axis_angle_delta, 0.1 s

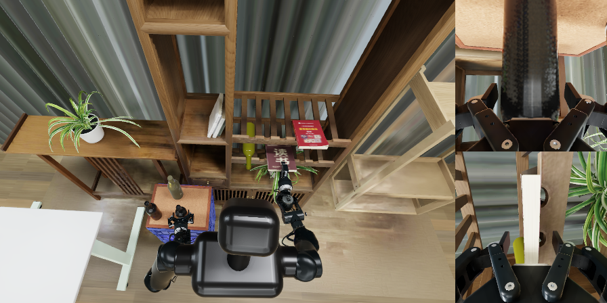R 571 -266 -355, 98 0 -22, -22 0 -98, 65. L 320 326 -526, 84 20 -50, -23 97 1, 87. Camera -111 30 897, 52 2 -85, 5 -100 0

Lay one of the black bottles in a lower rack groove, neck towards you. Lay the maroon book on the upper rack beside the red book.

right position: 0.0 0.0 -0.1; rotation: -0.89 0.41 0.20 0.1; gripper: 2.4
left position: 0.0 -0.1 -0.1; rotation: -0.06 -0.45 0.89 0.5; gripper: 4.7
